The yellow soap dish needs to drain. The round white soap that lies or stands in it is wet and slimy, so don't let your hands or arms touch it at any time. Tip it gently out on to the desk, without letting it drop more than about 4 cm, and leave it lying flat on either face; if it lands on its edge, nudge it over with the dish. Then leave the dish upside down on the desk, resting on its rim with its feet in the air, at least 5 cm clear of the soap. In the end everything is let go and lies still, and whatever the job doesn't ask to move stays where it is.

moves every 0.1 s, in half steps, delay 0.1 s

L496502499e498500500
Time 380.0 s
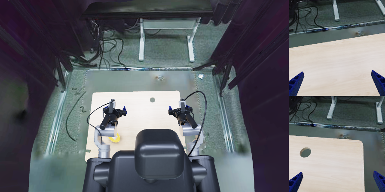C566 R559784355486558580599504515104e571749235 L449785355511557581599501486103e440750234

L485504501502498502500e493498496
L469510499503494505500e484496490
L456516496505492507500e477494484
L448520494506492510500e472492479
L440522492510494510500e465488475
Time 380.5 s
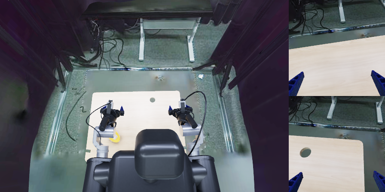C566 R559784355486558580599504515104e571749235 L442786356505555584599506490103e437749232

L435522487509494512500e459484472
L431524480509496514500e456480469
L436520477513500513500e454476469
L437520471513504513500e450472466
L445522463509508512500e450468468
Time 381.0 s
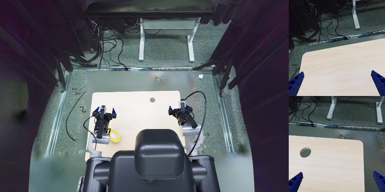C566 R559784355486558580599504515104e571749235 L425790353497544590598518495103e425744225

L455520457509512512500e450464468
L465522449508518510500e450460468
L475526439505524507500e449456470
L484528429501526506500e451452472
L494530419495530503500e454450475
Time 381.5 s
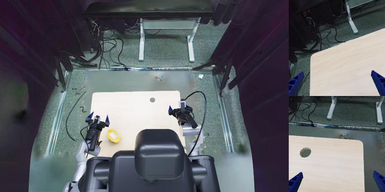C566 R559784355486558580599504515104e571749235 L416794341508535593594527481103e412734218

L500528412492530498500e458448478
L502530402489532495500e461450481
L508530395485532494500e464450486
L504530392483530494500e468452489
L507524391479528491500e471456491
